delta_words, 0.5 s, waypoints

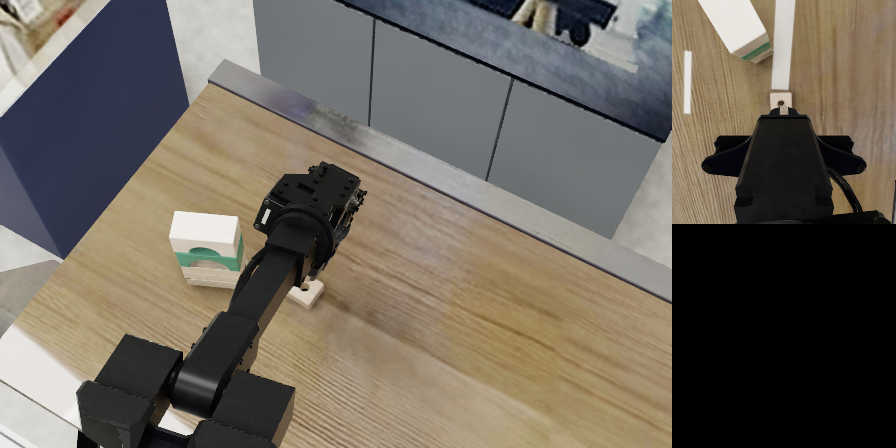R -23 769 400, -14 98 13, 58 -2 81, 8. Camera 841, 0 87 50, 100 0 0

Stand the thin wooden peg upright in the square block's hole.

R left 4 down 8 tipnear 1 ccw 1 close 7
